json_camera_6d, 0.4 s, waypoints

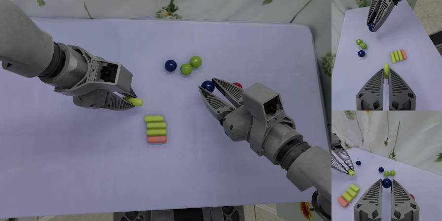R 109 -58 567, -43 -53 73, 86 -49 15, 33. L -91 -26 576, 36 21 91, -16 97 -16, 16. Camera 622, 5 -21 -98
{"right": {"position": [0.109, -0.058, 0.567], "rotation": [-0.275, -0.694, -0.666, 0.859, -0.489, 0.154], "gripper": 0.033}, "left": {"position": [-0.091, -0.026, 0.576], "rotation": [0.917, 0.088, -0.389, -0.161, 0.974, -0.159], "gripper": 0.016}}

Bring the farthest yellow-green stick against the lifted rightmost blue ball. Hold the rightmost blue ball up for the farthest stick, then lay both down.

{"right": {"position": [0.056, -0.056, 0.557], "rotation": [-0.317, -0.662, -0.679, 0.815, -0.556, 0.162], "gripper": 0.025}, "left": {"position": [-0.111, -0.031, 0.569], "rotation": [0.923, 0.054, -0.380, -0.120, 0.981, -0.153], "gripper": 0.009}}
